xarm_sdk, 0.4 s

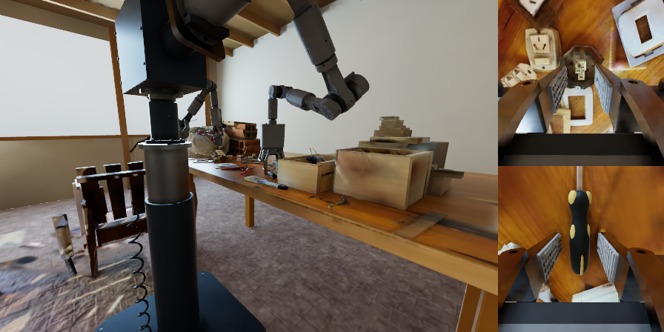R 343 -119 24, 0 -1 -100, 87 -49 0, 43. L 384 332 119, 6 -7 -100, -76 -65 0, 33. Camera -275 -659 200, 66 73 -18, 74 -67 0
right.set_servo_cartesian([343.4, -119.5, 24.2, 179.7, 0.5, 60.6])
right.set_gripper_position(449)
left.set_servo_cartesian([384.4, 331.5, 118.5, -179.7, -5.3, -49.7])
left.set_gripper_position(344)

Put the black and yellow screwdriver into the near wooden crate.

right.set_servo_cartesian([343.6, -118.4, 18.9, 179.6, 0.3, 61.0])
right.set_gripper_position(81)
left.set_servo_cartesian([384.5, 331.6, 118.5, -179.7, -5.3, -49.8])
left.set_gripper_position(360)
